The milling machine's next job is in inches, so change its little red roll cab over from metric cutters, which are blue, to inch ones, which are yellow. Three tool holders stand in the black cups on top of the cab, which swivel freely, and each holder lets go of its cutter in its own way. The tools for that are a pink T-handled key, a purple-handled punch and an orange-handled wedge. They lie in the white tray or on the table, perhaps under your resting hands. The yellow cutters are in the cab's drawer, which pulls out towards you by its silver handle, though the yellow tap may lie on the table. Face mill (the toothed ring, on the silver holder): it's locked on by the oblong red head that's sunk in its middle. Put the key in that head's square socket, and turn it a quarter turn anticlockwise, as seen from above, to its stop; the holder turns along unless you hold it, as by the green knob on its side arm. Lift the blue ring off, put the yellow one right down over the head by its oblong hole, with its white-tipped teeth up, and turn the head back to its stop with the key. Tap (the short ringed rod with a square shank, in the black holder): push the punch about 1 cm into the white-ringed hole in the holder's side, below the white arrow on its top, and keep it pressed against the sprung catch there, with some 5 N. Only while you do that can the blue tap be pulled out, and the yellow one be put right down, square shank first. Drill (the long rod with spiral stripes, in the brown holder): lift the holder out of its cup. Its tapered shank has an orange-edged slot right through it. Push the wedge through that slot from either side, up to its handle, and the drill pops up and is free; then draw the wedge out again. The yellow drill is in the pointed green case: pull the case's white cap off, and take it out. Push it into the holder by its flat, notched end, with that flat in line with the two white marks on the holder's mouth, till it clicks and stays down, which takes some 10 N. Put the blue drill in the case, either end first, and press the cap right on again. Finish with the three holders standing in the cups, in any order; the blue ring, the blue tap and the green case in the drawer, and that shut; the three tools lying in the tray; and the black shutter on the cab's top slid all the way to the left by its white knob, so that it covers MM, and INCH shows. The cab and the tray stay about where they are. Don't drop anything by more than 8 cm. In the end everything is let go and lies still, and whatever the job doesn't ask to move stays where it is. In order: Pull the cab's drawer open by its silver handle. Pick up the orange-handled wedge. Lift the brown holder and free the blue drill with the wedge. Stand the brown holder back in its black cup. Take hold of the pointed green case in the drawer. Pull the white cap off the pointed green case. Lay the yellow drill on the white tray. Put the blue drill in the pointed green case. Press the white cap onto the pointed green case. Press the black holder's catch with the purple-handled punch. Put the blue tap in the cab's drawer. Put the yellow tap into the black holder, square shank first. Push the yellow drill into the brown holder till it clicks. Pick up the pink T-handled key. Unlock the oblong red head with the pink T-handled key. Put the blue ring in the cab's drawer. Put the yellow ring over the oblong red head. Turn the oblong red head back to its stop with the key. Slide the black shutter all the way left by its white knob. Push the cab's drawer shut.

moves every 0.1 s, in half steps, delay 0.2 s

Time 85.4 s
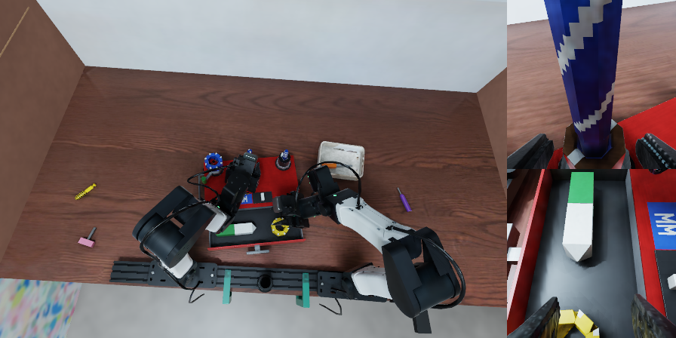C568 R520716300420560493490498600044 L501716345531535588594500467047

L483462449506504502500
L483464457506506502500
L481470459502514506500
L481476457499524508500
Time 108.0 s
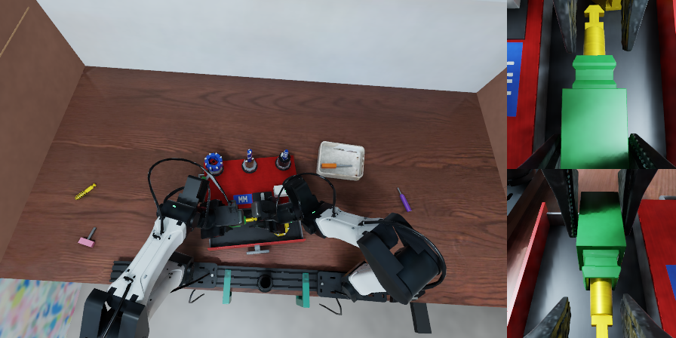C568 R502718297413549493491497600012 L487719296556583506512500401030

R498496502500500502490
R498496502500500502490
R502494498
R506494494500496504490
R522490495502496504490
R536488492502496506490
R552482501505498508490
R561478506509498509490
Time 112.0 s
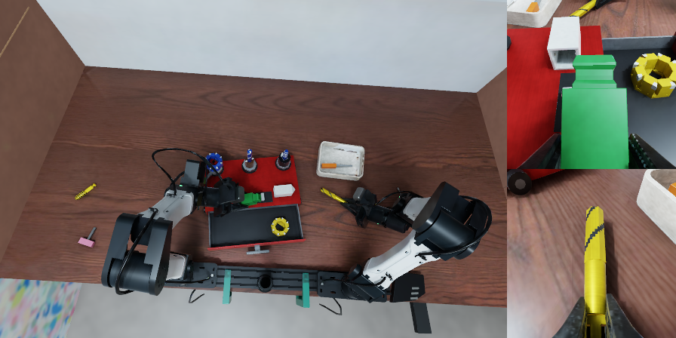C568 R581735317428548550555496583012 L502717315591541506506501400030

R489498489499504508490 L529488490480510463490
R489498489499502508490 L521490485478510473490
R489498487499502508490 L515492481477510481490
R491500491500502506490 L513490483483508487490
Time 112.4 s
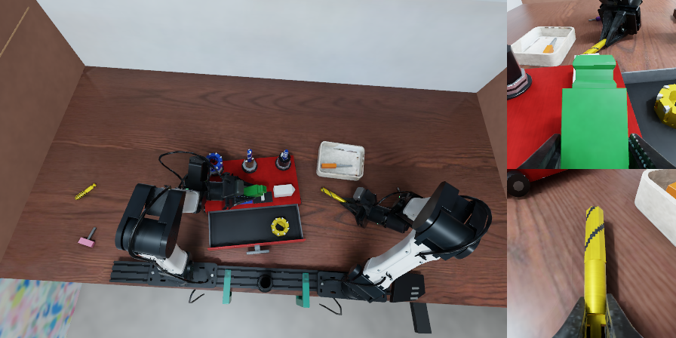C568 R581735317428547551556496583012 L507716319597523504504502400030

R493498492 L511488489491508489490
R498498496 L511492489491508491490
L511492491495508490490
L512490493497508490490
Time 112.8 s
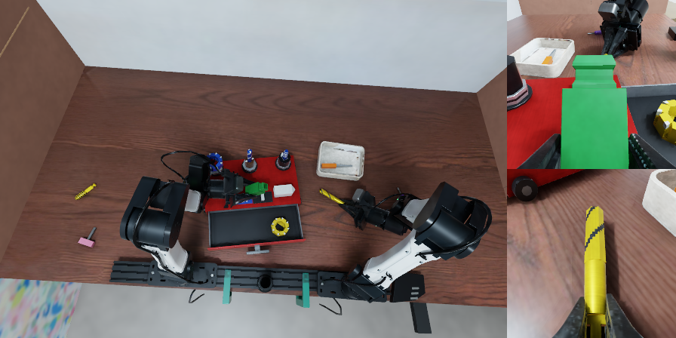C568 R580735316427546551556498583012 L508714320598518503503500400030

L509496489494506494490
L507500486492506497490
R500500500502500500514 L507500486494506496490
R500500500500500500514 L505500486496506498490
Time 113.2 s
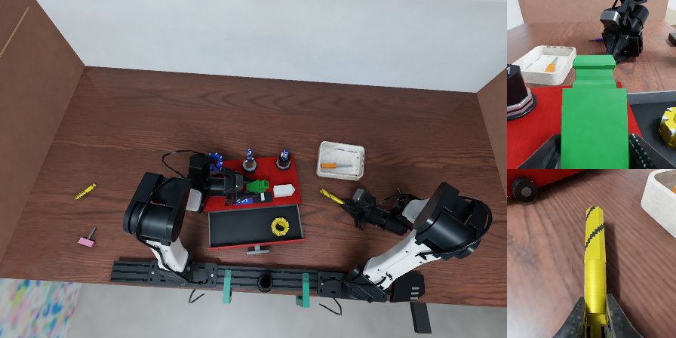C568 R580735316427545551557498582012 L508713321599515503503500400030

R500500500500500500511 L505502484496506498490
L505500484498506498490
L505498488
L503500490
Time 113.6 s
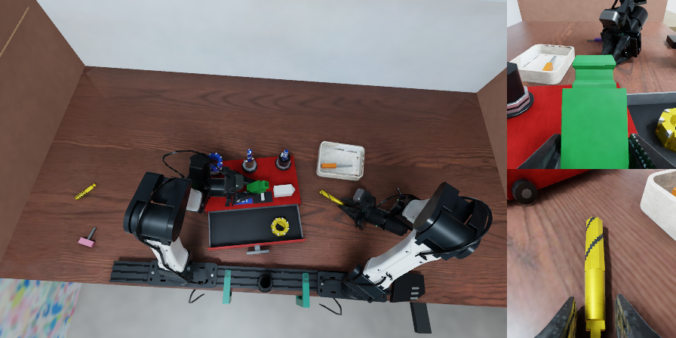C568 R580735316427545552557498582024 L509713321599515501502499400030

L502502494
hold
hold
hold
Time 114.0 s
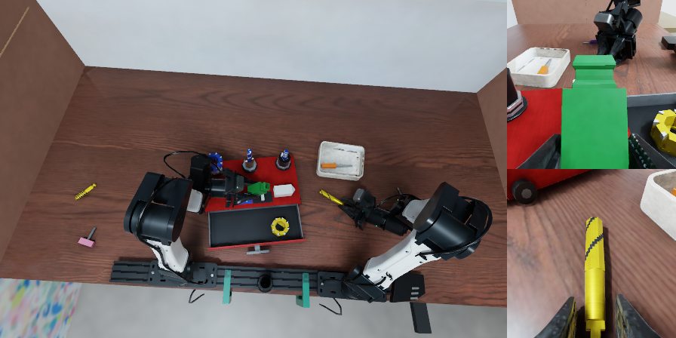C568 R580735316427545552557498582024 L509713320599514500500499400030

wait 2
R502488498499498492500
R502474496499496486500
R482448503501492482500
R463430510503488482500
R430420527501488480500
R410420538497492480500
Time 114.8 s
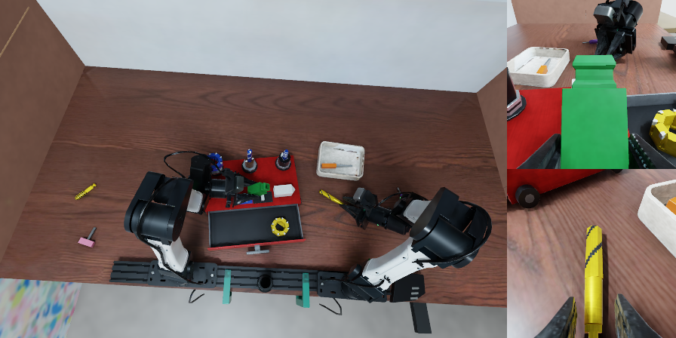C568 R578728317429549550553491584024 L509713319599514500500499400030

R399418547489498483508
R401422547479508487508
R417438542473514490500
R435442546477518487500
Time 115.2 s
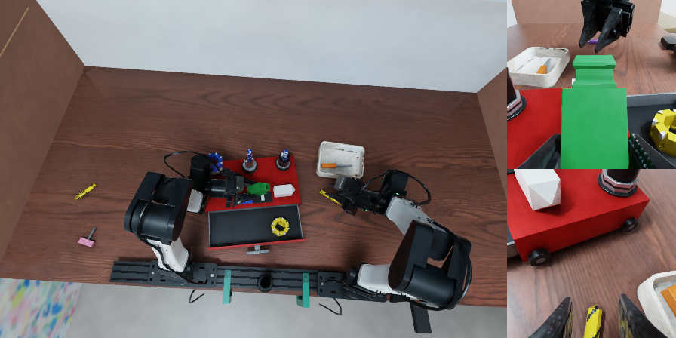C568 R560715323429555543540482590032 L509713319599514500500499400030

R443448546481518485500
R458458537485516489500
R458456537489514487500
R450452539491512487500
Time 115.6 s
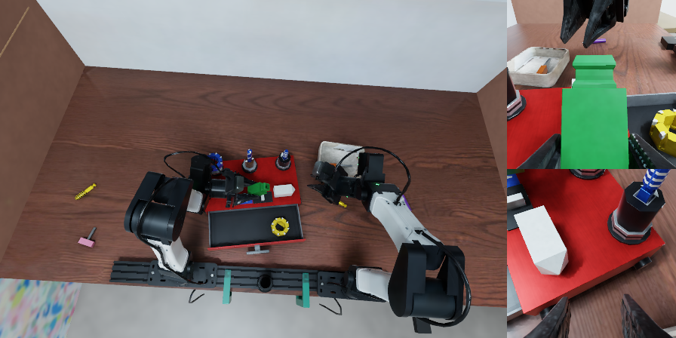C568 R547709328433564537540489591032 L509713319599514500500499400030

R437446544493508484500
R454460537493510486500
R454462535493510486500
R450458535495510486500
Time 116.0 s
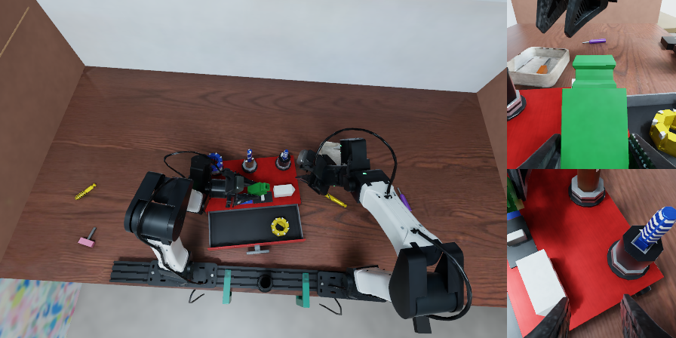C568 R537702332437569534539491592032 L509713319599514500500499400030

R437448542497506484500
R454454535499508488500
R454454537499508488500
R448454535497508486500
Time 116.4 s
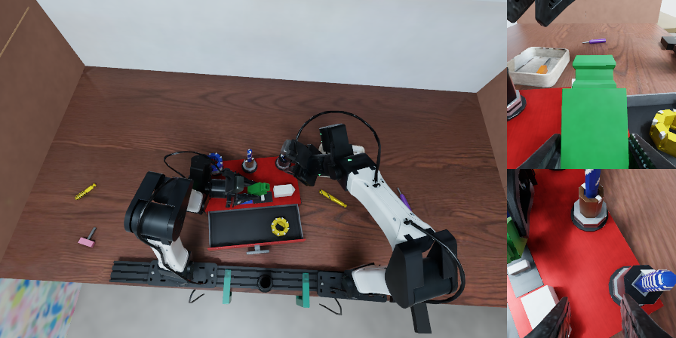C568 R528697336441575530537492592032 L509713319599514500500499400030

R434446540499504484500
R452454533501506488500
R452456531501506488500
R452458527497506486500
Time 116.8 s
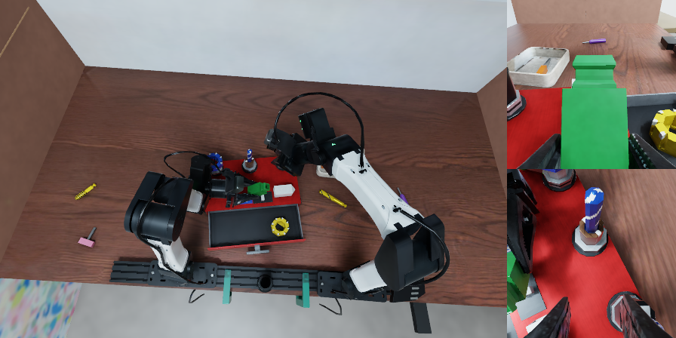C568 R518691340446580526536493593032 L509713319599514500500499400030

R444458528497504488500
R455464523499504490500
R465480518499506492500
R471492514497506492500
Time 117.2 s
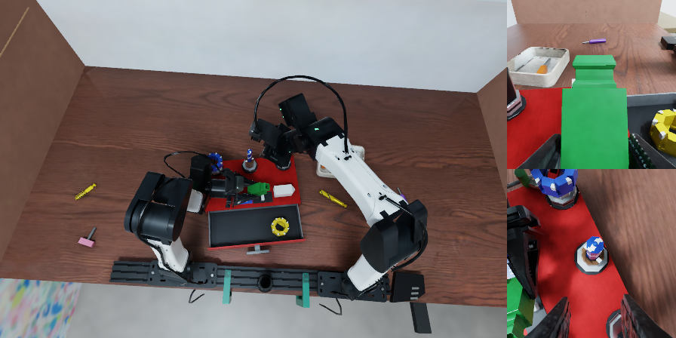C568 R510687342451584522534496594032 L509713319599514500500499400030

R473500510495504492500
R476500508498504494500
R482494507
R490492507502506498500
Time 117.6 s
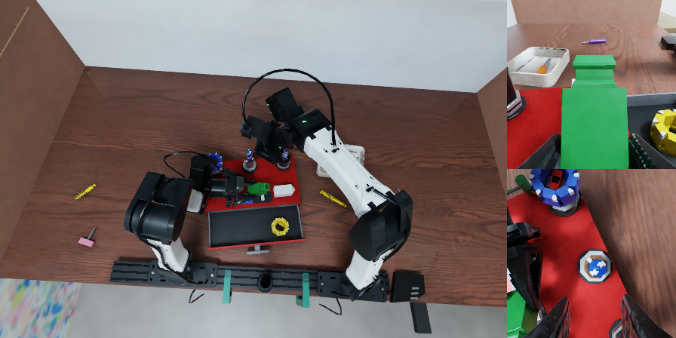C568 R506689343454587518534498594032 L509713319599514500500499400030

R494496506502506498500
R497500508502506498500
R499506508502506498500
R498504506502506498500
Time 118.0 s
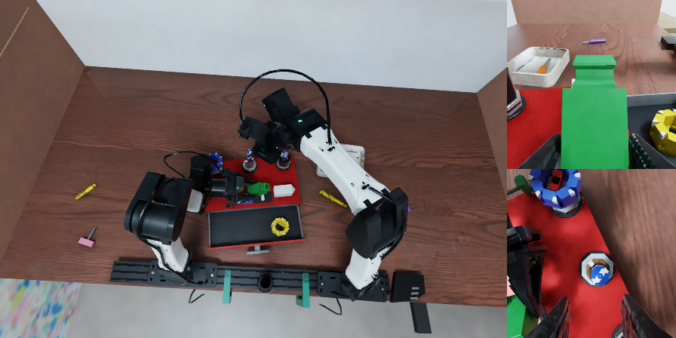C568 R506690343454587518534499594032 L509713319599514500500499400030

R498504504502506498500
R500506502500506496500
R500506502500506496500
R500504502500504496500
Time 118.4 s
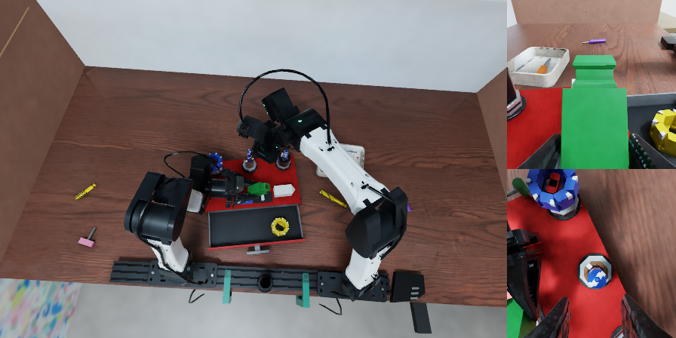C568 R505690344454587519535499594032 L509713319599514500500499400030

R500504502
hold
hold
hold
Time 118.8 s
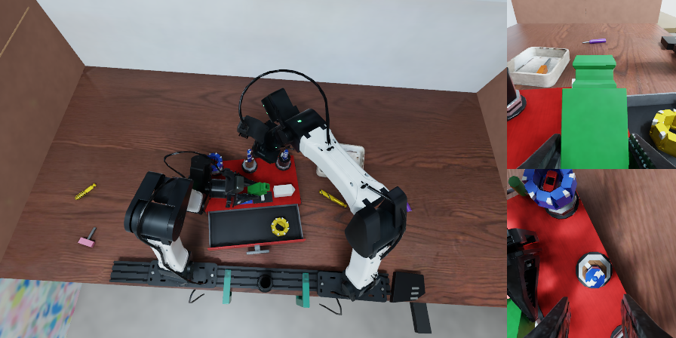C568 R506691344455587519536498593032 L509713319599514500500499400030

hold
hold
hold
R500496500
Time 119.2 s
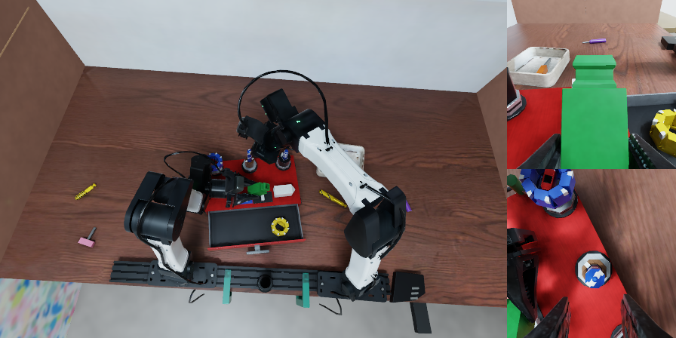C568 R506691344456588519536498593032 L509713319599514500500499400030

R498496500
R498494500
R496506500
R494516498500500502500
R488530501
R486546499
R488552499494500498500
R490554499494502498500
R494540500
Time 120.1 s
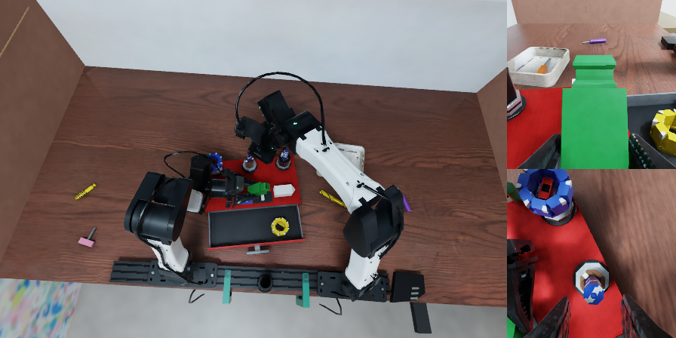C568 R503694345454587520536497593032 L509713319599514500500499400030

R496528500498502498500
R500520500
R502516498
R504516498
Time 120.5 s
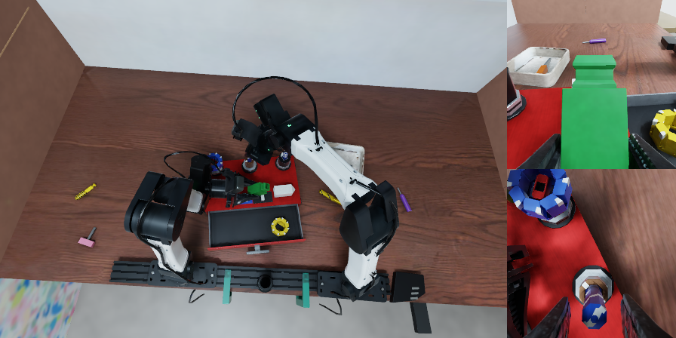C568 R501697346454587520537498593032 L509713319599514500500499400030

R504516498
R502516496
R502516496
R504516496498500498469
R504510498498500500469
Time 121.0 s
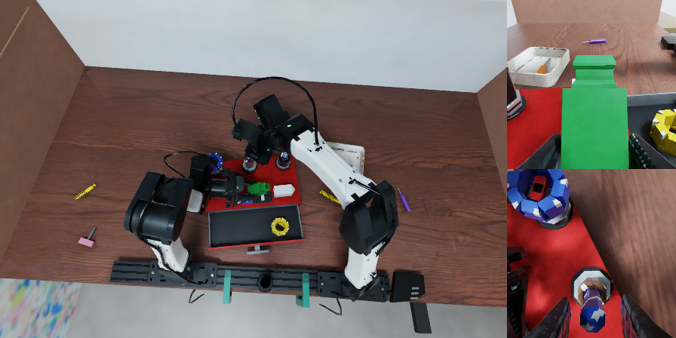C568 R501698346455587520537497593032 L509713319599514500500499400030

R502504500498500500488
R502504498498500500487
R502502500498500500487
R500498500
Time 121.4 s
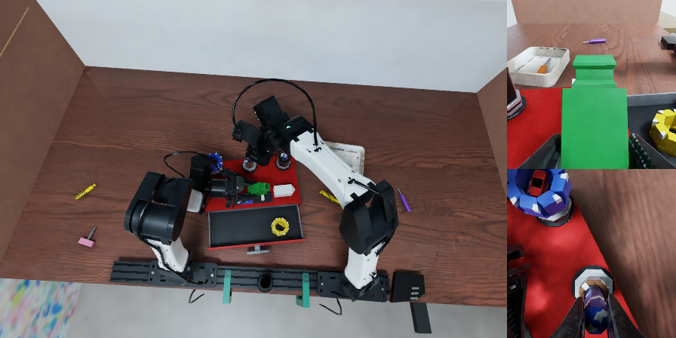C568 R501699346455587520537498593014 L509713319599514500500499400030

R500492502500500502490
R498474504502500502490
R496456506504500504490
R497434508504500504490
R495414510506500506490
R494406506509498507490
R496408502509496509490
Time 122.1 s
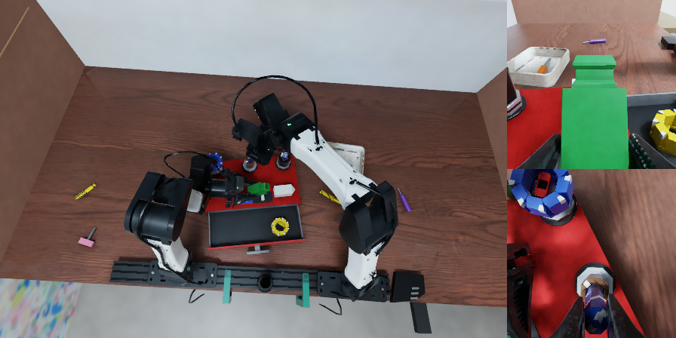C568 R502693345456588519537499593014 L509713319599514500500499400030

R506420498507494510490
R512428493507492512490
R529438480509488519490
R546438469512486527490
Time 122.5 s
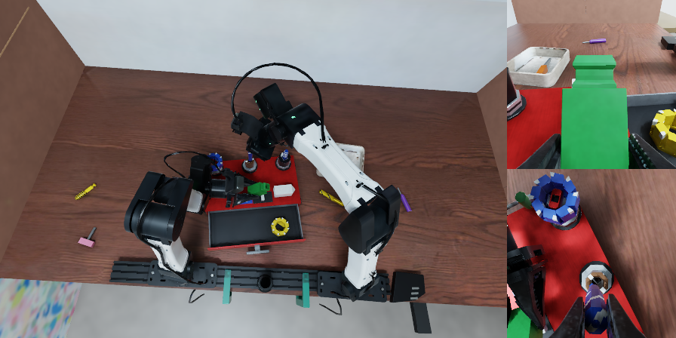C568 R502687344455588518536500593014 L509713319599514500500499400030

R561432452514482537490
R560424442519476545490
R539430451517476539490
R535436450519474541490
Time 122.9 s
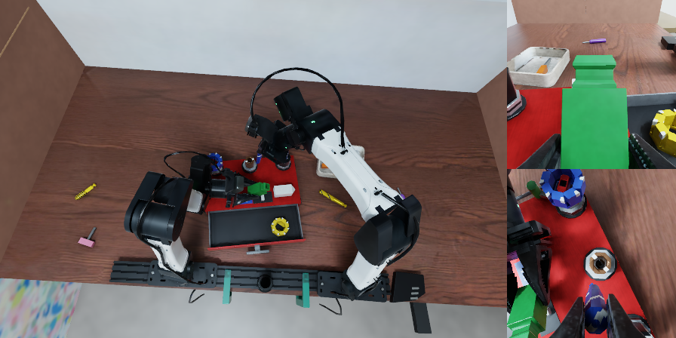C568 R513684340444581518534502594014 L509713319599514500500499400030

R537444445519470545490
R552450434519468549490
R552444434522466555490
R546450435524466557490
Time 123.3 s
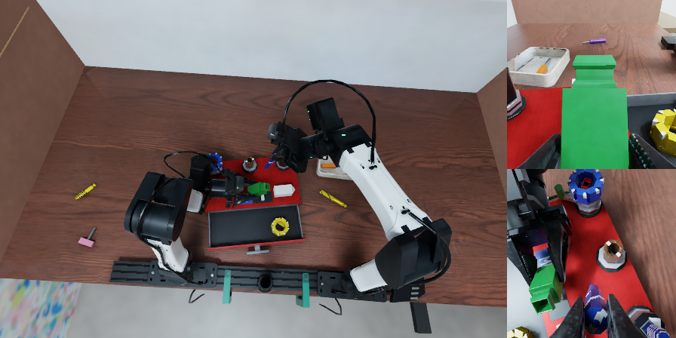C568 R522682333430570516526505596014 L509713319599514500500499400030

R540458437522466557490
R523460448521472545490
R513464457525474540490
R509470461522476537490
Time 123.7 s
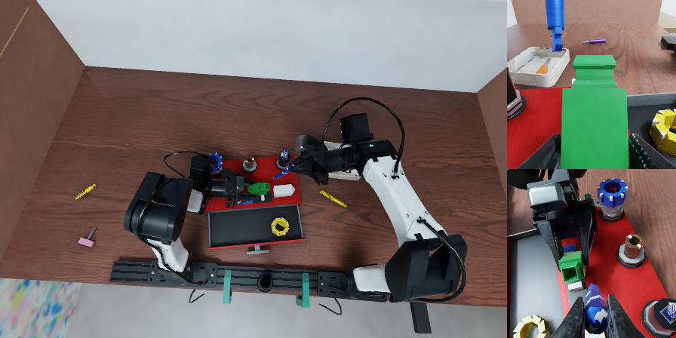C568 R531683325415552509515508599014 L509713319599514500500499400030

R512478465520480533490
R499484480522484527490
R487490489519488521490
R483490491513490515490
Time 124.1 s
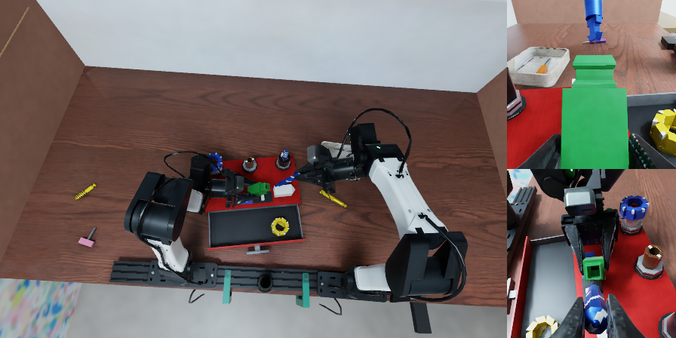C568 R533683320409541503506505600014 L509713319599514500500499400030

R484490493509494513490
R481490491509494511490
R485488491505494510490
R486484495505496510490
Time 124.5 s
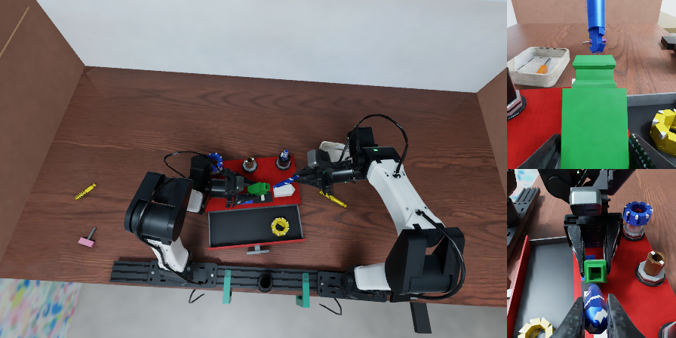C568 R532685319408539502503501600014 L509713319599514500500499400030

R484484503507498510490
R486484501505498510490
R490480495499500508490
R492478495501500508490
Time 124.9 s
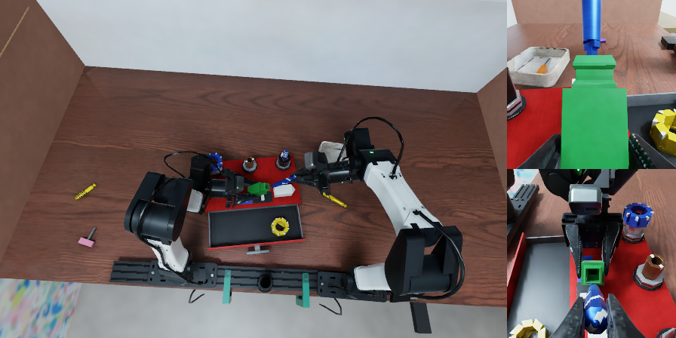C568 R531686320408539503502498600014 L509713319599514500500499400030

R492478495501498508490
R492476495503498508490
R492476495503498508490
R494476494503498508490
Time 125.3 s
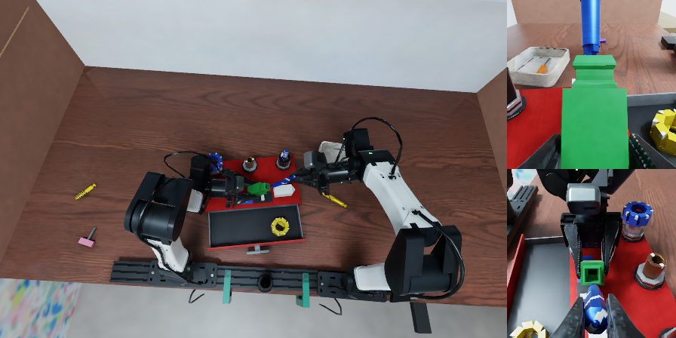C568 R531687320408539503503499600014 L509713319599514500500499400030

R494476494505498508490
R494476494505496508490
R494480494505498508490
R496484498505498508490
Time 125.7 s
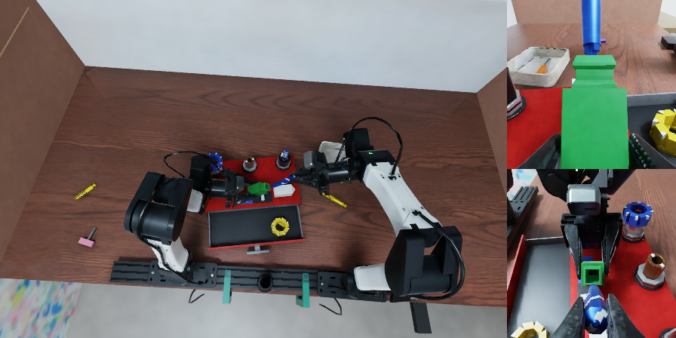C568 R531686320408538503503499600014 L509713319599514500500499400030

R500492500
R504506506
R507512508500502494490
R506512506500502494490
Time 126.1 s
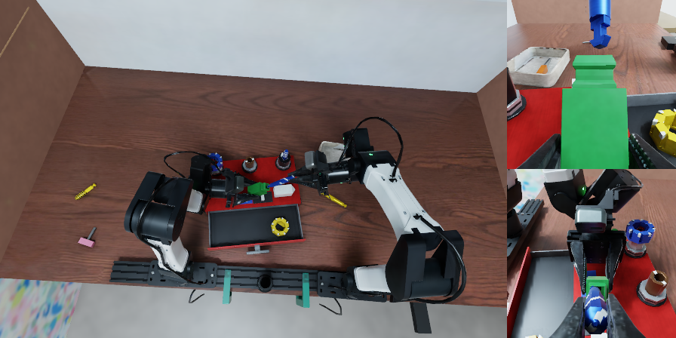C568 R529682319405532501501498600014 L509713319599514500500499400030

R506510506500502494490
R504510506500502494490
R502510506
R502508504
R502506504
R500504502
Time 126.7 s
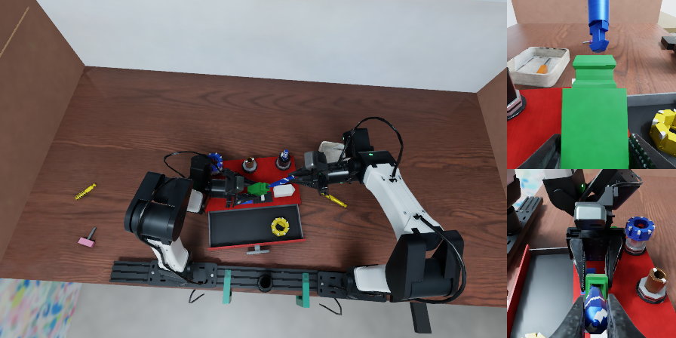C568 R529683319406534502501498600014 L509713319599514500500499400030

hold
hold
hold
hold
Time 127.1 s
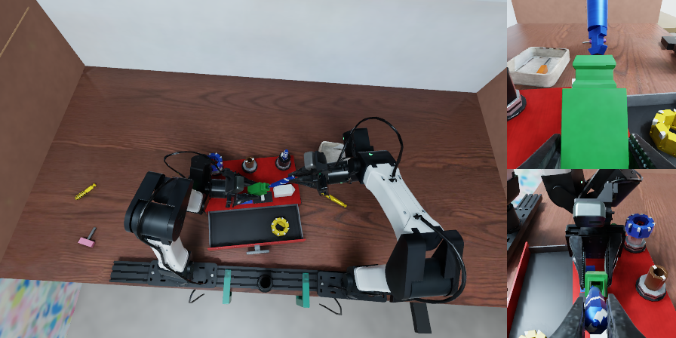C568 R529684319406535502501498600014 L509713319599514500500499400030

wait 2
R502504502498500502490
R504512504496500506490
R500512502499498508490
R498506500503498512490
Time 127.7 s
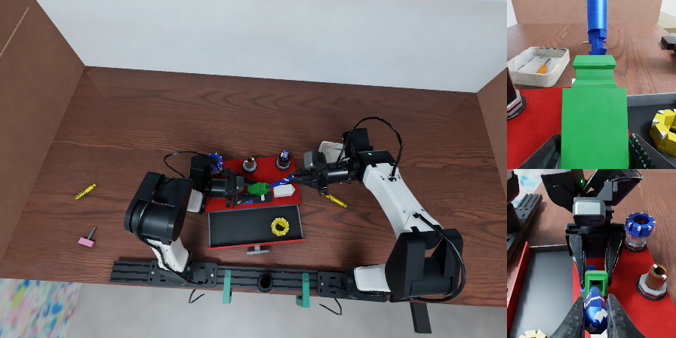C568 R529685319406535501501500600014 L509713319599514500500499400030

R494508496505498508490
R489510489499498508490
R491510487496498506490
R491510487494500504490 L500496494
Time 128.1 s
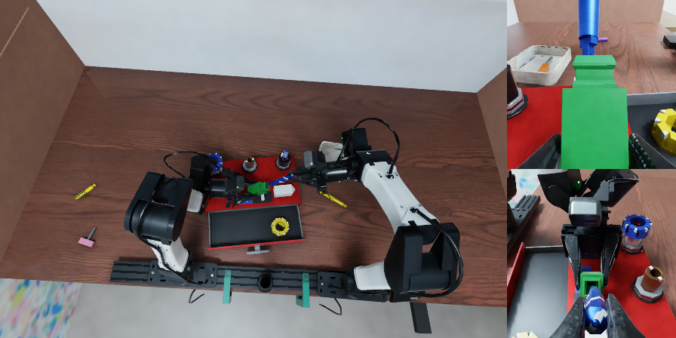C568 R529686321405532502501496600014 L509713320599515501502498400030

R489512489 L500496494
R489510491 L500494494
R493504492498500500490 L500494494
R497504492 L500496496
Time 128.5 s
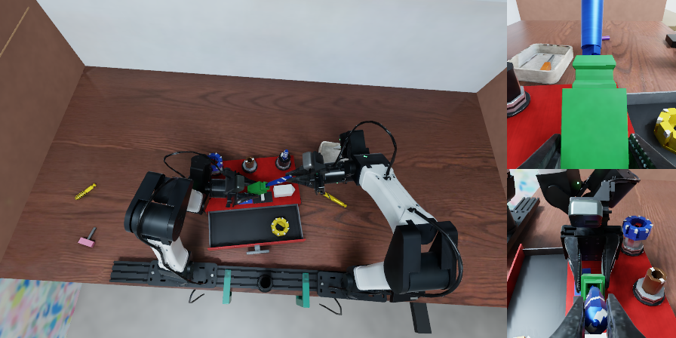C568 R528687321405531502501498600014 L509713320599515501502498400030

R499504492 L500496496
R499502492 L500496496
R500502494
R502500494
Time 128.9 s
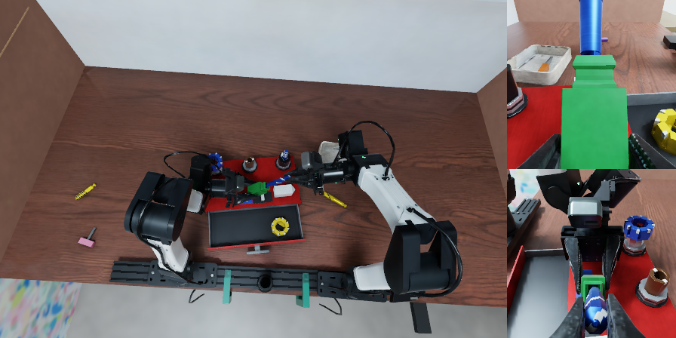C568 R527687320405530501501499600014 L509713320599514500501498400030

R502498496
hold
hold
hold
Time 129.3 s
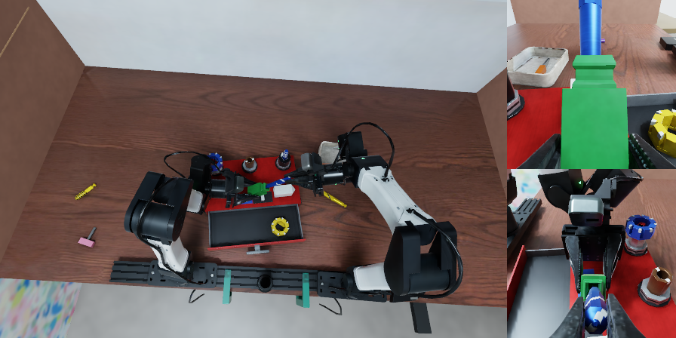C568 R527688320405530501501499600014 L509713319599514499499498400030

L500500504
L500500504
L500500504
L500500504
R496510498500500498490 L500500504
R494522496500500494490
R486530495496500494490
R482536495494502494490
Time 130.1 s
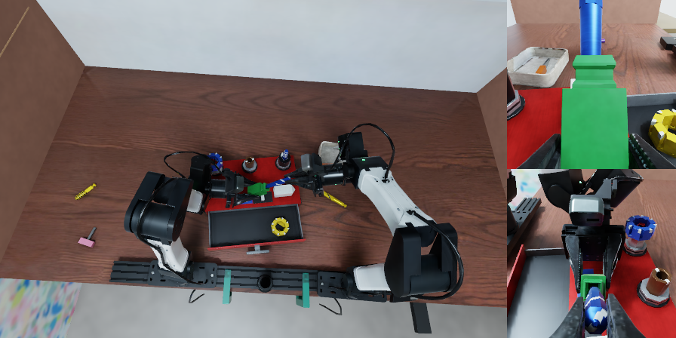C568 R527688320405531502501496600014 L509713319599514500500498400030

R478540495490504497490
R478538495486504497490
R478538495484506495490
R478540497484506495490
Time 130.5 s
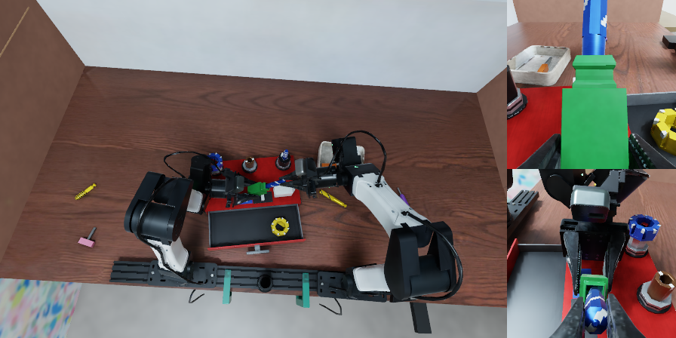C568 R523693319405530502499491600014 L509713320599514500501499400030

R478540499484506495490
R480540501482506495490
R484534505484506495490
R488530507486506495490
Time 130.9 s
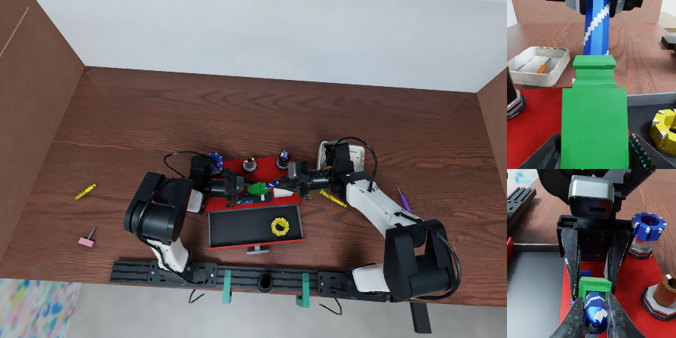C568 R519696319405530503500491600014 L509713319599514500500499400030

R492520505486504499490
R494514500488500501490
R494514500490500501514
R494512500490500501514
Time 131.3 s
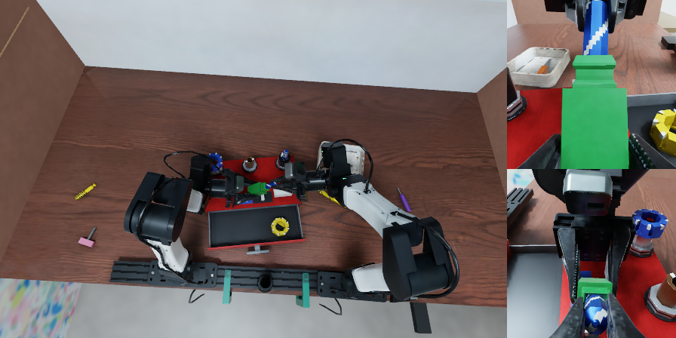C568 R518697319405530504502493600014 L509713319599514500500499400030

R496514500490500499511
R496518496486500499500
R496518496486500499500
R496518496486500499500
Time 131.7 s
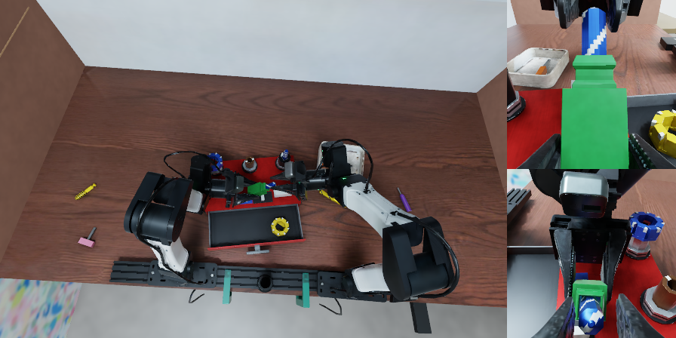C568 R518696320405530504502491600026 L509713319599514499500499400030

R498504500492500501500
R502488506502498502500
R515460513510500503500
R527436520518500505500
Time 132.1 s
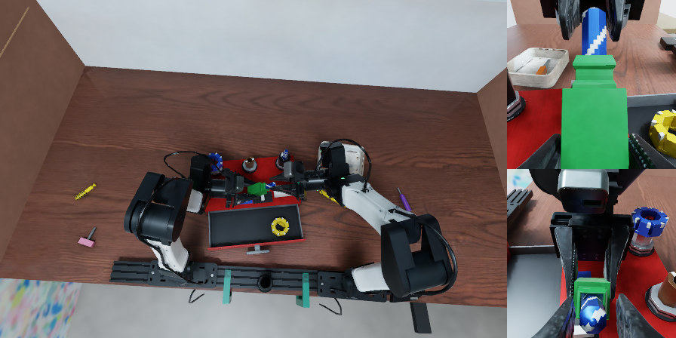C568 R518698319405531503502496600026 L509713319599514499500499400030

R542432525520500501500
R550434525522498497500
R541480521523490486520 L498500506502498502490
R532522522525482476520 L497496510506496502490
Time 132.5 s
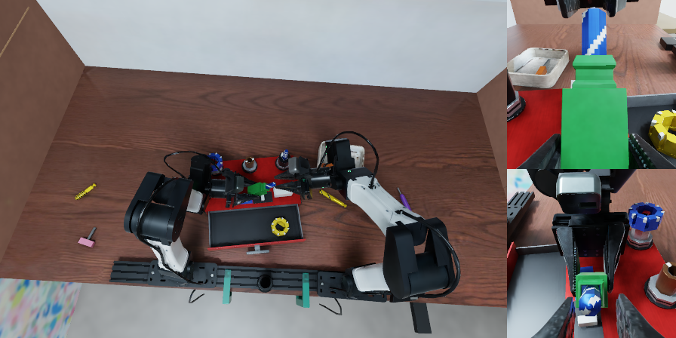C568 R523694320406535503504503600026 L509713319599514499500499400030

R521540521523484476509 L497494510508496501490
R521560519522484472500 L489482519514490507490
R525566512518484469500 L484472525521486511490
R521558511514486471500 L484470527527486510490
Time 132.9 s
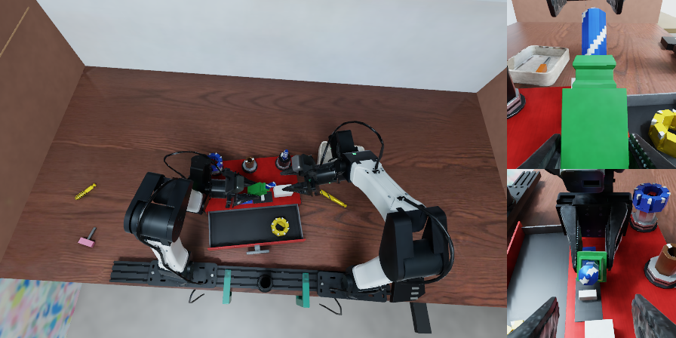C568 R526698321411544497496500600045 L509713319599516500501496400030

R518560507511490477500 L478468528527484518490
R514560505507492484500 L470470524520480527490
R510550505505496490500 L465466522524480534490
R508540505506496494500 L464470524527482538490
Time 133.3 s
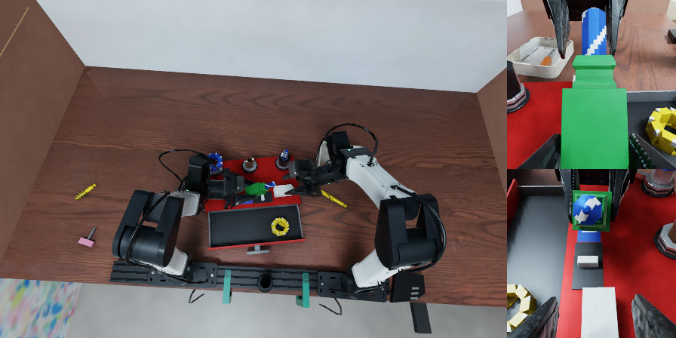C568 R529708322417555493491499600045 L506710317597526506507495400030

R506522502 L465490516523486545490
R504516498 L465502514519490547490
R504510500 L465514514513494549490
R502508498 L465520516511498547490
